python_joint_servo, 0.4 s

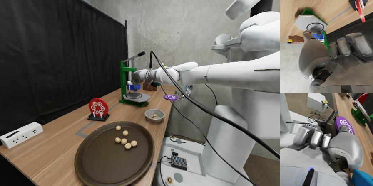R joints -107 -22 36 -120 52 -66 20, 226 -290 5, 53 84 -11, 13 5 99, 43, tips -24 -130 246, -21 -186 246, -3 -140 142, 17 -141 135, 35 -148 125. L joints 75 74 4 -134 19 19 4, 512 172 227, 38 -32 -87, 92 7 37, 93, tips -73 113 223, -75 225 223, -30 149 127, -9 151 124, 10 157 116. Camera 279 780 407, 33 -88 -34, -94 -35 -1
right.servo_j([-1.859, -0.383, 0.626, -2.099, 0.912, -1.148, 0.356])
right.gripper.move(0.043)
right.move_thumb(-0.024, -0.130, 0.246)
right.move_index(-0.021, -0.186, 0.246)
right.move_middle(-0.003, -0.140, 0.142)
right.move_ring(0.017, -0.141, 0.135)
right.move_little(0.035, -0.148, 0.125)
left.servo_j([1.308, 1.293, 0.069, -2.338, 0.325, 0.338, 0.072])
left.gripper.move(0.093)
left.move_thumb(-0.073, 0.113, 0.223)
left.move_index(-0.075, 0.225, 0.223)
left.move_middle(-0.030, 0.149, 0.127)
left.move_ring(-0.009, 0.151, 0.124)
left.move_little(0.010, 0.157, 0.116)

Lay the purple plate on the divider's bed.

right.servo_j([-1.809, -0.368, 0.602, -2.112, 0.927, -1.182, 0.300])
right.gripper.move(0.033)
right.move_thumb(-0.021, -0.135, 0.244)
right.move_index(-0.019, -0.180, 0.245)
left.gripper.move(0.095)
left.move_thumb(-0.073, 0.114, 0.223)
left.move_index(-0.075, 0.224, 0.223)
